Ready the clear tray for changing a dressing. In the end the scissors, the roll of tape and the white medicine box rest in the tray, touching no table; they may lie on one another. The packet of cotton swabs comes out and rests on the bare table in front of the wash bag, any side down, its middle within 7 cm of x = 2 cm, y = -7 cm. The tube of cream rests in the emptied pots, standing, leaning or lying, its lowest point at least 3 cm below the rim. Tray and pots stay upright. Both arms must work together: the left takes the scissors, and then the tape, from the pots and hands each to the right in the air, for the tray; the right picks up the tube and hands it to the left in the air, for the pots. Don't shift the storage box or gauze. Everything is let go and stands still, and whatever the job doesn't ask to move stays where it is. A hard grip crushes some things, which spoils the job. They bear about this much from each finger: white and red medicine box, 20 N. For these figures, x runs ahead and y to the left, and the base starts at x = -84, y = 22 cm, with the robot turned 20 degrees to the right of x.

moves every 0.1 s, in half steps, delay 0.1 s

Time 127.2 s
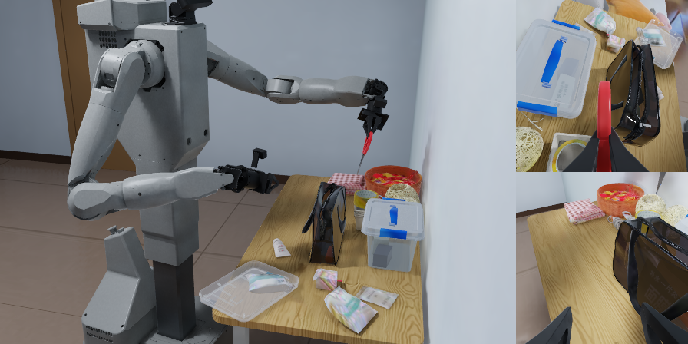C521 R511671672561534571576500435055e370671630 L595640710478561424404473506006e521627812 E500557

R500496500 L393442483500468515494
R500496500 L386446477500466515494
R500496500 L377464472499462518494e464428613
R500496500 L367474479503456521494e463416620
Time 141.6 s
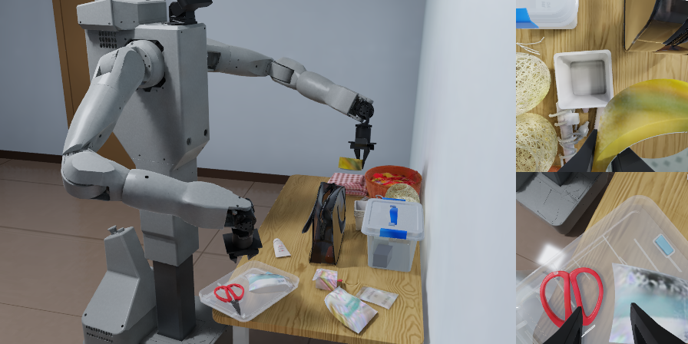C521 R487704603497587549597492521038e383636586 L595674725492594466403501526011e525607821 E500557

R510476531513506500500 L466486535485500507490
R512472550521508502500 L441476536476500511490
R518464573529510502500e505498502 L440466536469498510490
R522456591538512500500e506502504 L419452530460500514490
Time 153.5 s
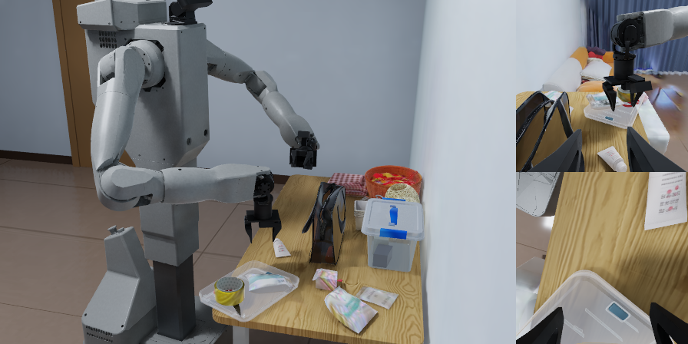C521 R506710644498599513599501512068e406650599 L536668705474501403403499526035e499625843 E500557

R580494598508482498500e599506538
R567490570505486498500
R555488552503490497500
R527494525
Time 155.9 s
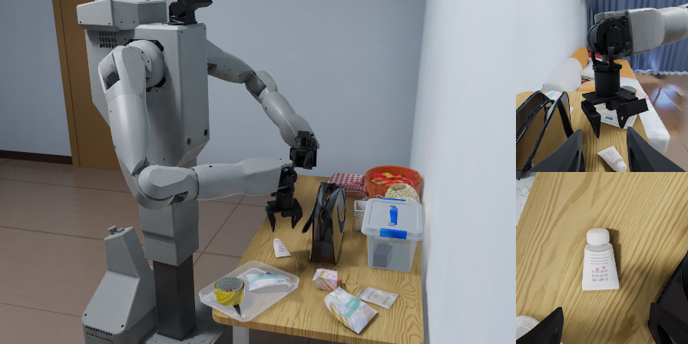C521 R521712660498599517597498523069e423653607 L536668705474501403403499526035e499625843 E500557

R490570516501496502500
R490570522e502512519
R491564519e504510518
R497548512
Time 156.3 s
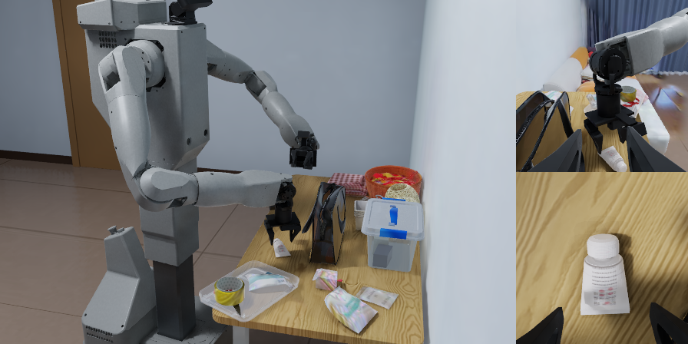C521 R518727663496599517597500525069e423655610 L536668705474501403403499526035e499625843 E500557

R501536513
R499520512
R499510512
R499502507503498501460
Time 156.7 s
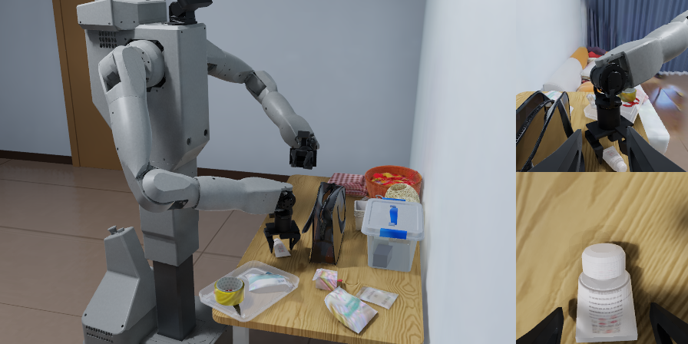C521 R519732663497599517597499524069e423656612 L536668705474501403403499526035e499625843 E500557

R500500509502498499460
R499498507500498500460
R499498507500498500460
R499498507500498500460
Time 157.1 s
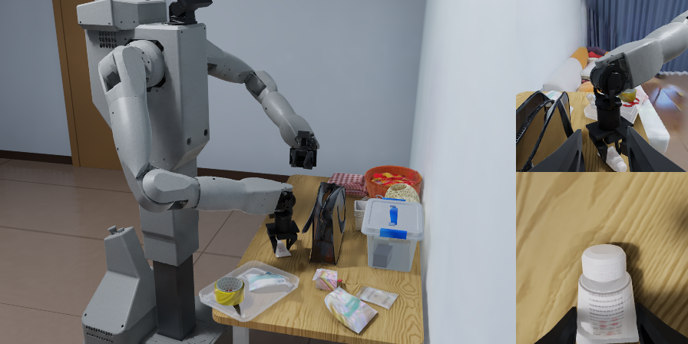C521 R519732663497598517597499524046e423656612 L536668705474501403403499526035e499625843 E500557

R499498507500498500460
R499470507
R498444505
R501408508509504500490 L500496500
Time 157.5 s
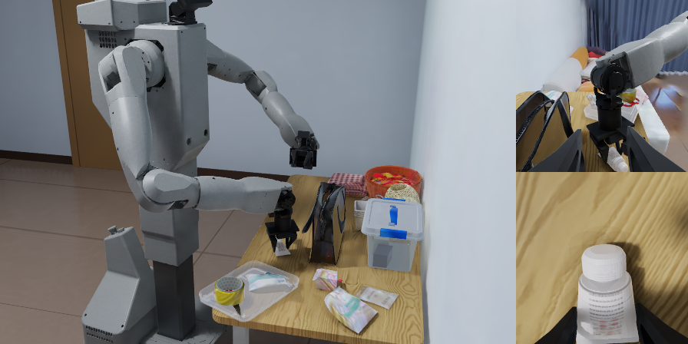C521 R517729666495598518596500527046e423656611 L536668705474501403403499526035e499625843 E500557

R506384504516508501490
R511396504524512500490
R509422516530516499490
R500442524534516502490
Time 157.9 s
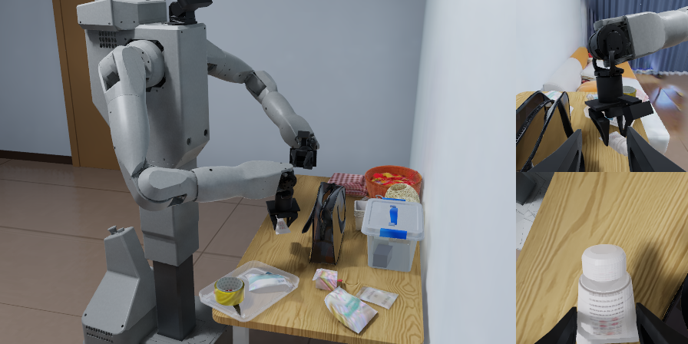C521 R521707669498594535598495518046e421654608 L536668705474501403403499526035e499625843 E500557

R489454529536514506490
R494452529537516505490 L490496498508496499500
R499448527537516503490 L479498497516492497500
R499448527535516504490e475506503 L458494495526490495520
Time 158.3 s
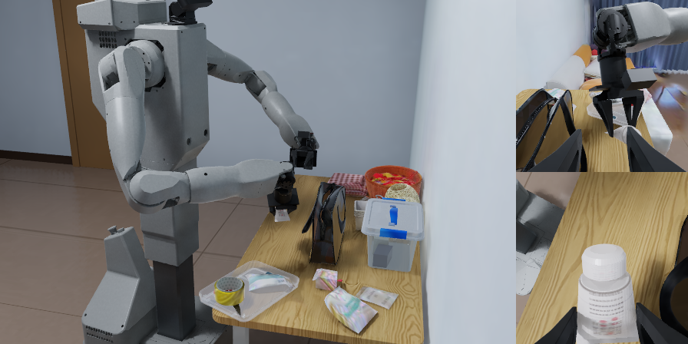C521 R520697676500579561600496505046e416657609 L533668703479508403402499521040e498622845 E500557

R498448529535516504490e476508506 L453500499532488494520
R499448527534516502490 L447498500534488493510
R498450525534516502490 L448496497532486494500
R497462523528512503490 L457494498524490496500
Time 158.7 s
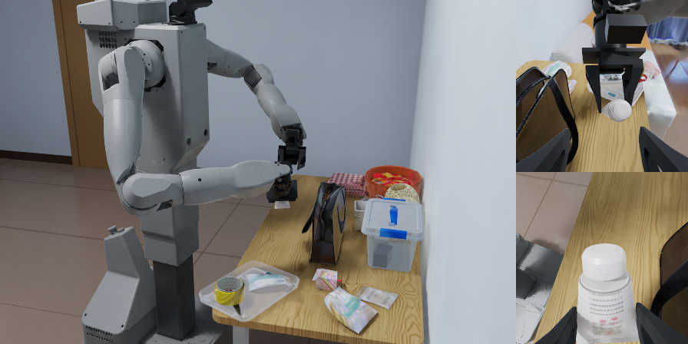C521 R520687681507563578600498493046e412660611 L524669702489531405401498511054e496617850 E500557

R497470521521508503490 L469494499518494496500
R500480513512504501490 L487498501510496498500
R502488504 L495498504
R502494499 L500498504
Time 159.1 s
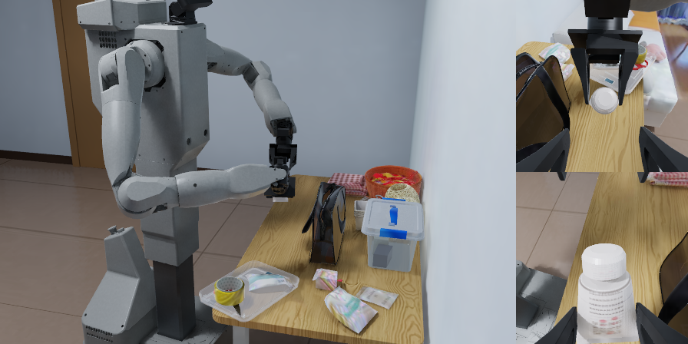C521 R519685683507557582600500491046e410661613 L521669702491536407400499509054e496615851 E500557

R504492498 L502498504
R504492498
R504492498
R502492499
R500494500
R500494500
R500496500
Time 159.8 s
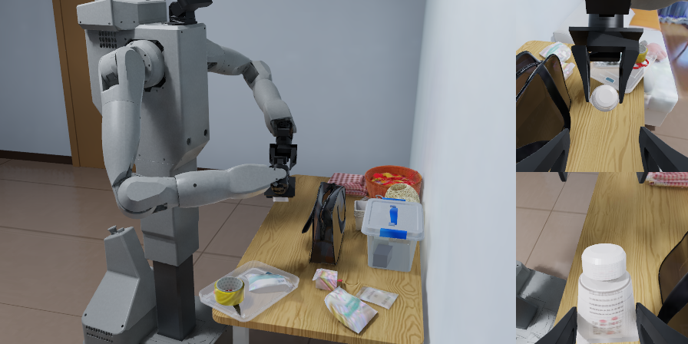C521 R519685683508557582600499491046e410662613 L521669702491537407400499509054e496616851 E500557

R500496500
R500496500
R500496500
R500496500
hold
R500496500
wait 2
R500496500 L497502479
L494508457499498498500
R500496500 L490510445
L487510447496500502500
L494508459
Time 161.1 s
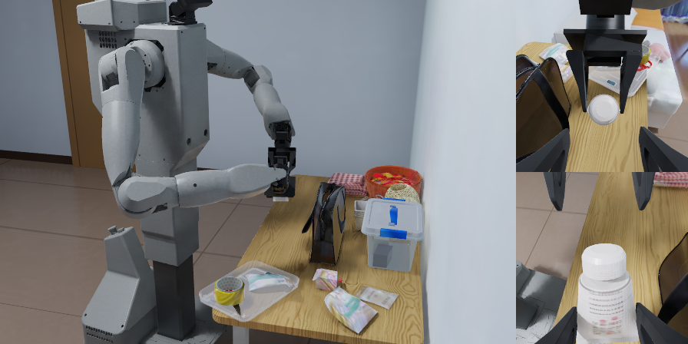C521 R519685683508557582600499491046e410661613 L519672694493536407400500508054e498621846 E500557

L499508468
L501504478
L501502482
L501502484
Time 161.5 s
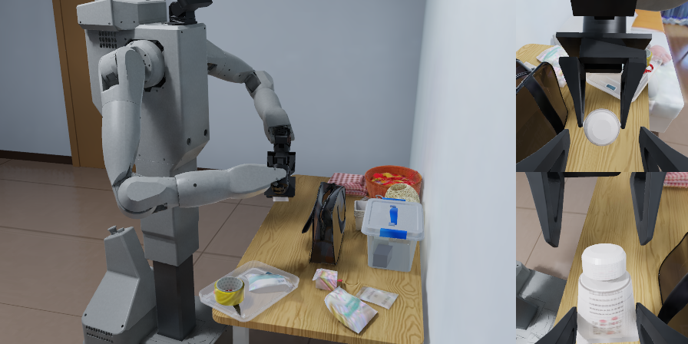C521 R519685683508557582600499491046e410661613 L519673690493536407400500508054e499625843 E500557

L501504482
L501504482
L499504483
L499502483
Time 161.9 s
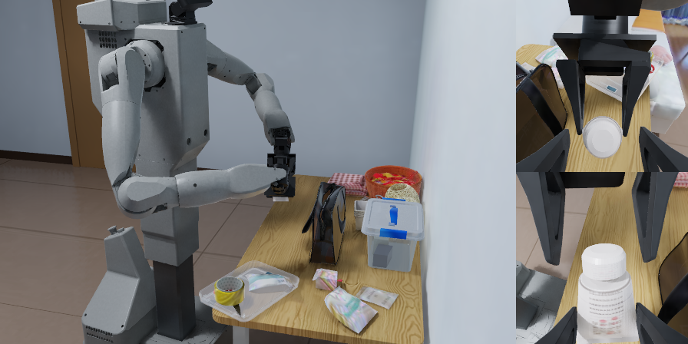C521 R519685683508557582600499491046e410661613 L519674687493536407400500508054e499627841 E500557

L501500488500498500460
L501498493500498500460
L499498498501500502460
L499498498501500502474
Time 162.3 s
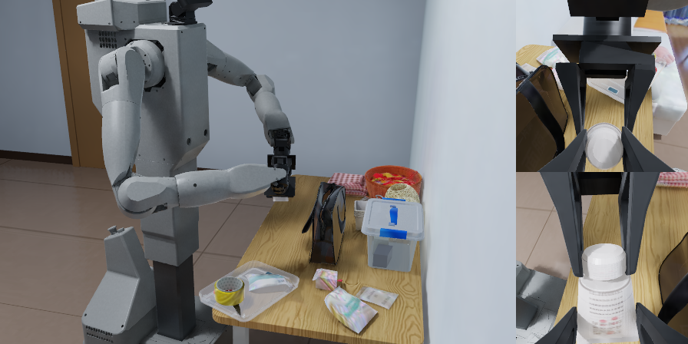C521 R519685683508557582600499491046e410662613 L519675686494536407400500507027e499628840 E500557

L499498498501500502474
L499500498501500502474
L499498498
hold
R500496500
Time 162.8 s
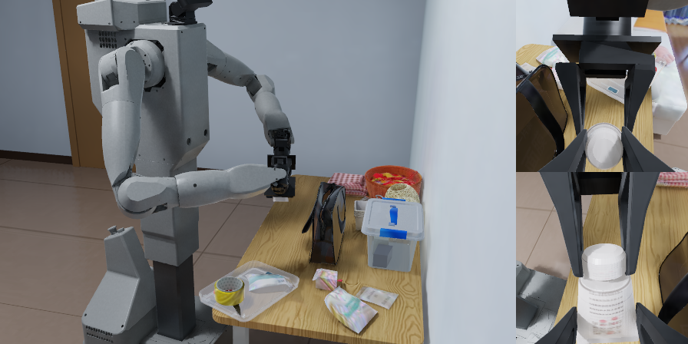C521 R519685683508557582600500491046e410662613 L519675686494536407400500507027e500629840 E500557

R500496500
R500496500
R500496500
R500496500 L500496500
R500496500
R500496500 L500496500
R500496500 L500496500
R500496500 L500496500
R500496500 L500496500
R500496500 L500496500
R502494499500500500540 L500496500
R501494497500500500540 L500496500
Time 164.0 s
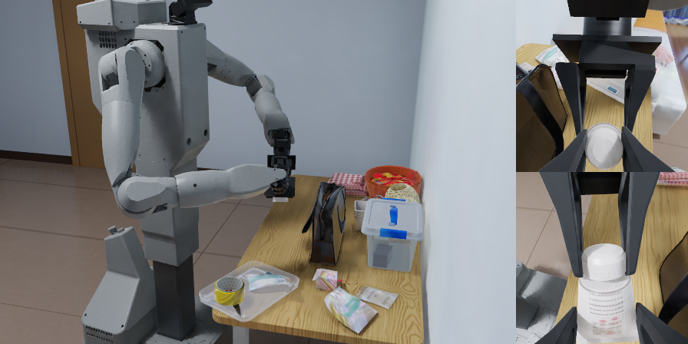C521 R519685683508557582600500491050e410662613 L519675686494536407400499507027e500629840 E500557

R498496496500500500540 L500496500
R498498495498500501520 L501496502
R497482473498500501505 L501496502
R496468451
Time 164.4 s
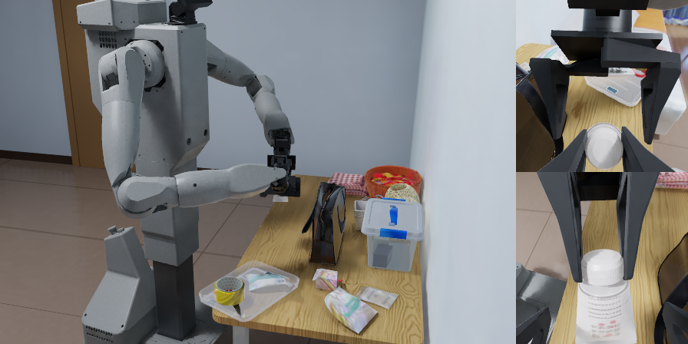C521 R519683683508556583600499491090e408661612 L519675686494536407400499507027e500629840 E500557

R486470416495512502500
R481482399493524503500 L500496500
R468510405491534504500 L507486521502502499490
R460540422490536507500 L515476542504502498490
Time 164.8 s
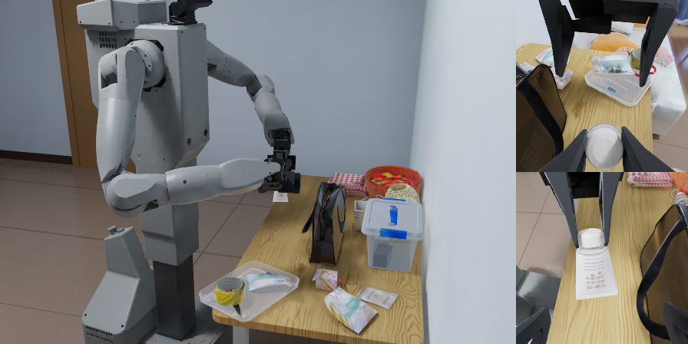C521 R519676665522558578597497475090e400657606 L518675686493536407400499507027e499626842 E500557

R453550436491536509500 L529464575507502497490
R456544437493538508500 L540450594507502497490
R459538435492538506500 L547446602507504497490
R457540434493538508500 L549450603509504496490
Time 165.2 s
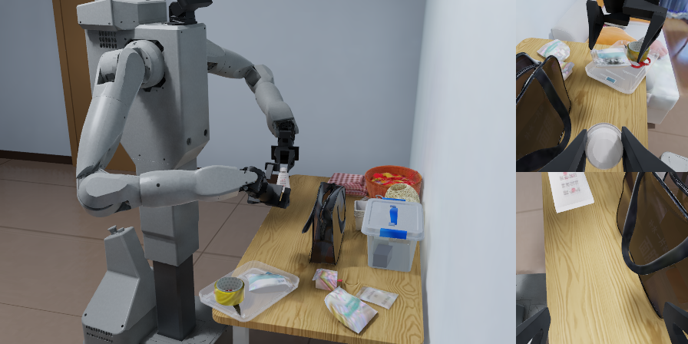C521 R513684651541563566586497449090e383655604 L524668702490541409401499511027e497615850 E500557

R456542437493538508500 L556456598509504496490
R457542439493538508500 L560456593509504496490
R456542441493536508500 L575464587511504495490
R457540440494536507500 L588472583513502494490
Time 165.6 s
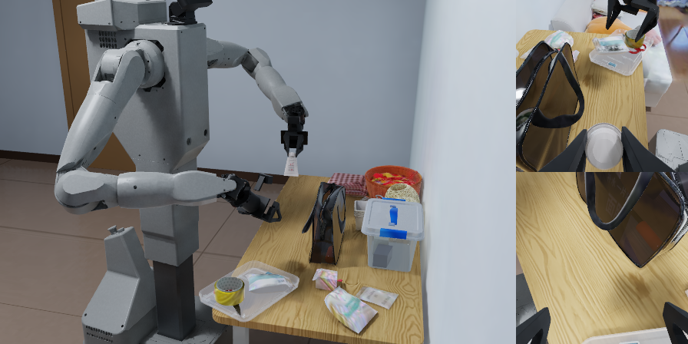C521 R506690635558567546565496424090e366654607 L536661722486548414401499516027e495601858 E500557

R457540440494538505500 L602486565511502495490
R458540442494538505500 L607496550512504497490
R458542447494538507500 L613514525512504497490
R462540449496538506500 L609522503510506498490
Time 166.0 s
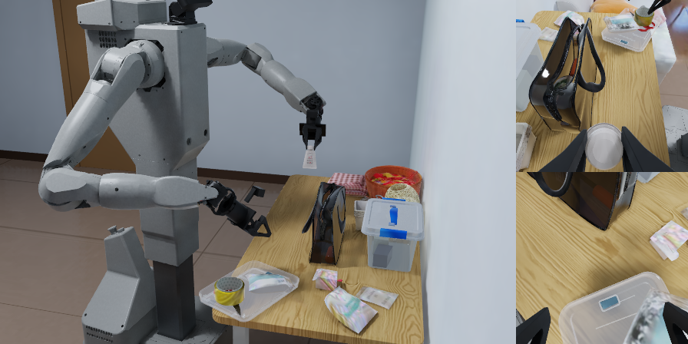C521 R500696622566570526544492411090e356655612 L554661733484555418402499518027e497600856 E500557

R463538447496538506500 L605530480507506497490e547576435
R464538446496538506500 L602536469507504497490e547580426
R464538446495538504500 L594542460505502498490
R477524473499522503500 L552542470505504502490
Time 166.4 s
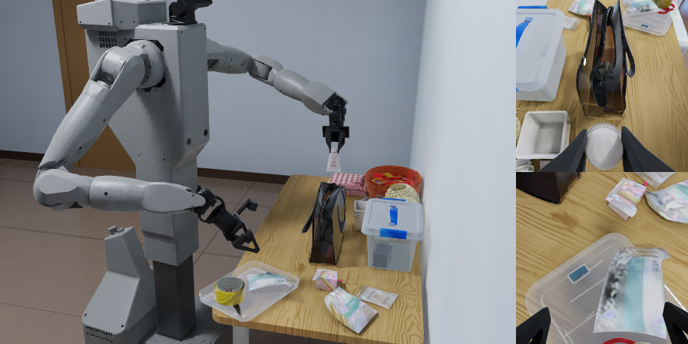C521 R495701609569572504518488402090e350659622 L575667730484560422402502522027e505612845 E500557

R475526474500522504500 L558536463503504501490
R476524467497522503500 L567534459504504500490
R487514477496514502500 L569518468
R488516488499512503500 L555516457501504497490
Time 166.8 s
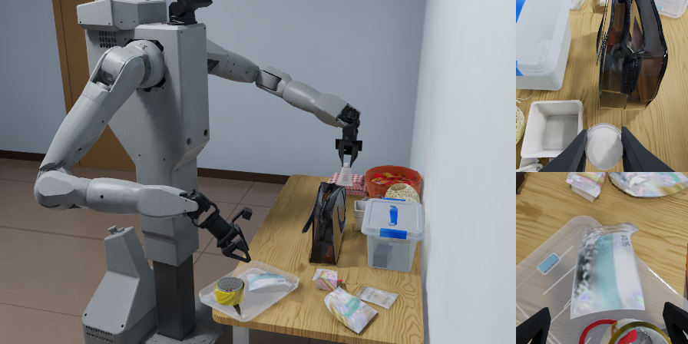C521 R491704603569572493504486401090e348662629 L587677724483564425402500522027e512621832 E500557

R490512492499508503500e496496502 L529514467
R493508499e497490493 L558532469504500498490
R496504502 L561530455503504501490
R497502497 L557522465
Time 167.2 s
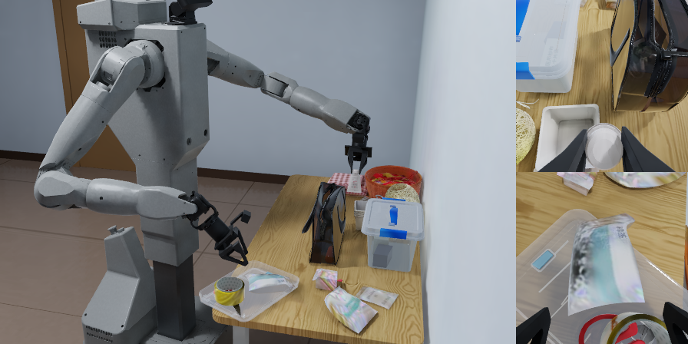C521 R490706602568573491501486401090e347662630 L597685720481566427403499524027e518625818 E500557

L535508462499502498490e519516436
L529510467499504498490e517514440
L529514487
Re499490489 L507504492
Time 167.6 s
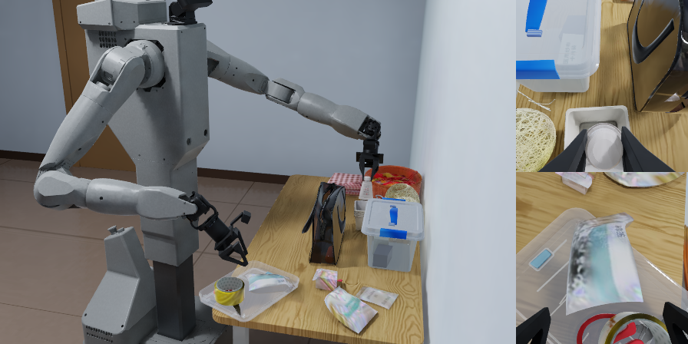C521 R490706602568573490501486401090e347661629 L603688715481567428403499525027e521628809 E500557

Re499490489 L497492493
L500490496
R502496499 L501492497
R501496502 L500492500
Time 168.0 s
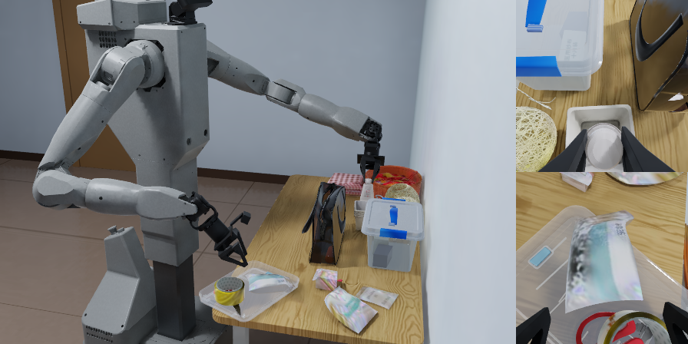C521 R490707602567573491501486401090e347661628 L602688715480566428403499526027e522629808 E500557

R501496502 L500494500
L499494498
R500496500 L499494498
L499496498
L499496498
R500496500 L500496500
L500496500
hold
R500496500
R500496500
R500496500 L500496500
R518514501 L504514498
R535530499 L505530498
R549540497500498500500 L506540499
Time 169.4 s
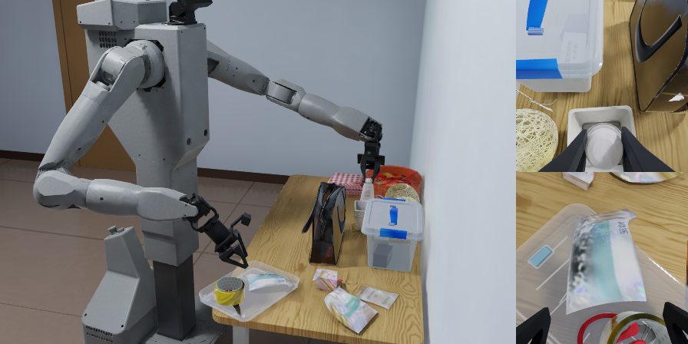C521 R491711603566574491502487401090e350662628 L603689715481566427403500526027e522629806 E500557

R558538491 L500542496503500503490
R549532493 L498534496
R548536494 L499536498
R553540496e555512495 L500540500
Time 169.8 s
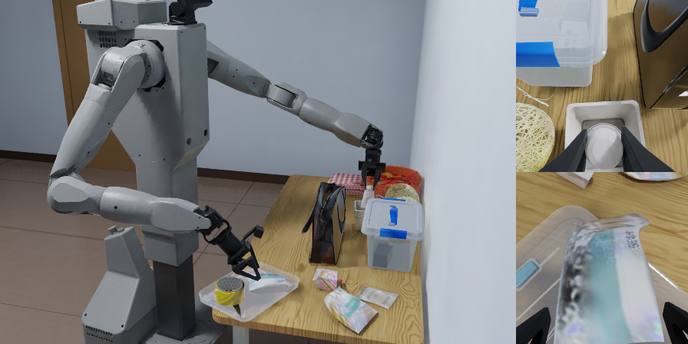C521 R502721602567574491503486401090e360666627 L604696714480566428403499526027e522631802 E500557

R537530499e539506493 L501532502
R532516492 L497532499
R533514490 L498536501
R523520496 L498542501
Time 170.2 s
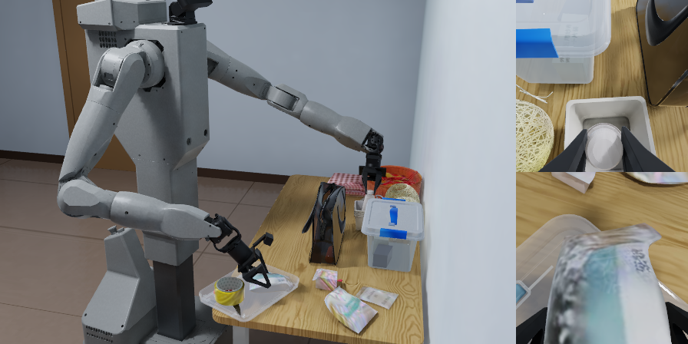C521 R507726600567574491502486401090e365668627 L605701714480566428403500526027e522633799 E500557

R515508504 L496542502
R510496502502498499460 L496526500500500500522
R505496502502498499460 L497510499500500500522
R503496501500500500460 L499502503502500499520
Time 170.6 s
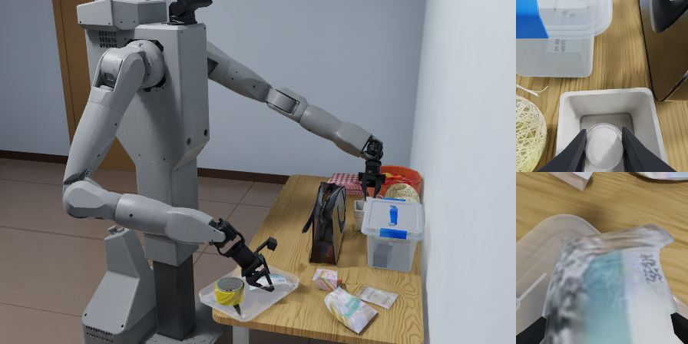C521 R509728601567574492503487401072e368668627 L604706714480566428403499526045e522635796 E500557

R503496501500500500460
R501496502500500500460 L500502504
R501496502500500500460 L499504503
R500496500
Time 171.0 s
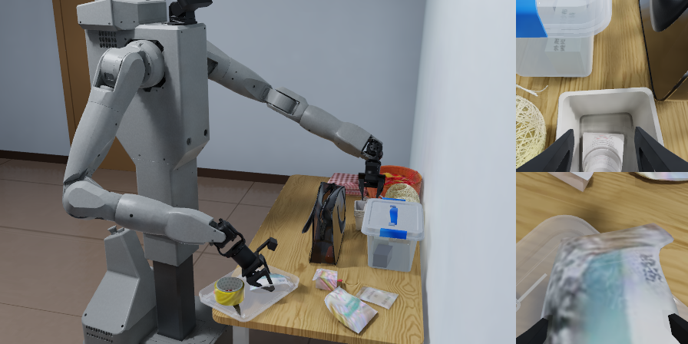C521 R509728601567574492503487401072e368668627 L604706714480566428403500526048e522635796 E500557

R500472500 L501480506
R500448500 L502462508
R503424501 L504434514
R502416495 L510418526
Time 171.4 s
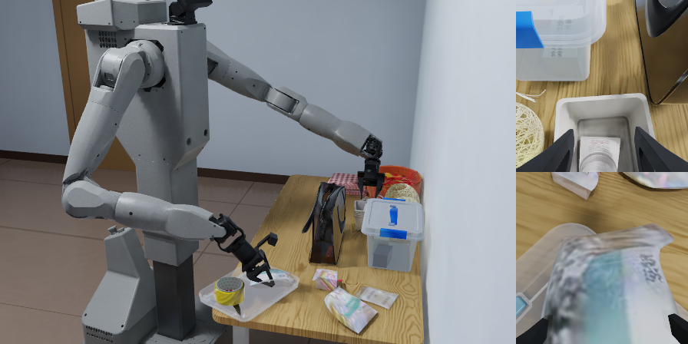C521 R510721602567574492503487401072e367668626 L603703713479567429404499527048e522633800 E500557

R499426494 L511406530
R499438498 L514404526
R498466501 L510432517e500482524
R500484500 L504462509e498494510
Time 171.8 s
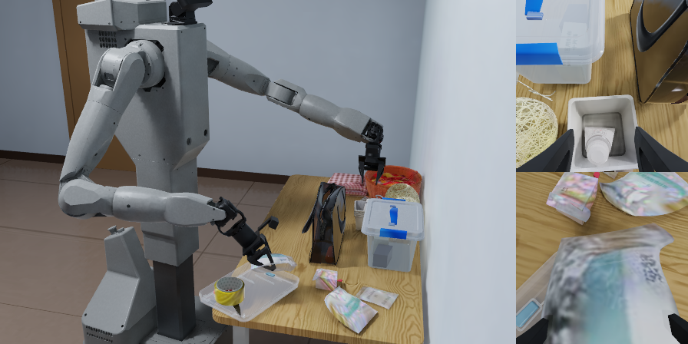C521 R510708601568573491503486401072e366666623 L605686718480567428403500526048e522628807 E500557

R498496501e496486482 L501482506
Re495484480 L489496505
R498496495 L494490505
R500494496 L498488501
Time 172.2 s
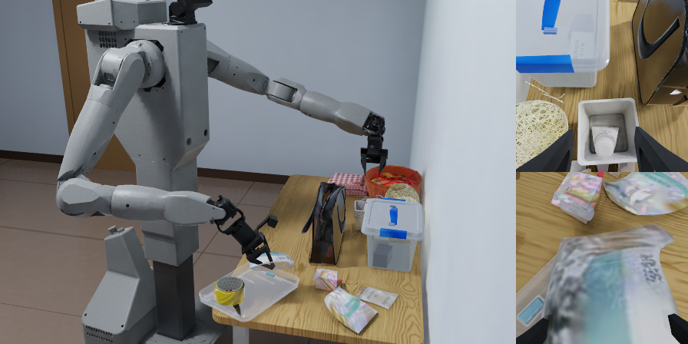C521 R509709601567574492503486401072e366665622 L605683718480566428404500526048e522627808 E500557

R501496502 L500492504
R501496502 L500494504
R501496502 L500494504
R502496499 L499496503
